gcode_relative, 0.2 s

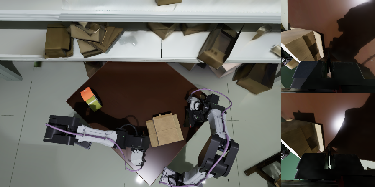R 290 -229 16, -13 48 -87, 51 -72 -47, 0. L 139 -46 21, 15 -46 -88, -49 73 -47, 0. Camera 73 -57 1039, 27 12 -96, 39 -92 0

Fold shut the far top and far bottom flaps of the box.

T1 G91 G1 X-0.3 Y0.2 Z-0.8
T2 G91 G1 X0.1 Y-0.4 Z-0.4
